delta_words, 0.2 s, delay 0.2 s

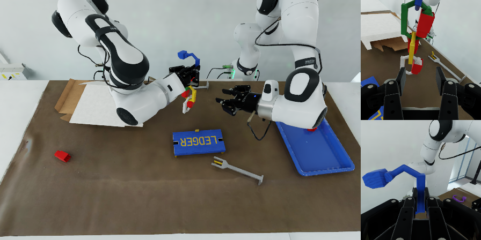R 70 536 619, 62 12 78, 79 -10 -61, 14. L 177 627 564, -71 39 58, 58 -15 80, 47. Camera 876, 2 82 58, 100 -2 0

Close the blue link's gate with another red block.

R left 6 down 1 near 2 tipnear 1 cw 7 tipleft 7 close 14 L right 59 down 15 away 7 tipaway 5 ccw 7 tipright 14 open 1
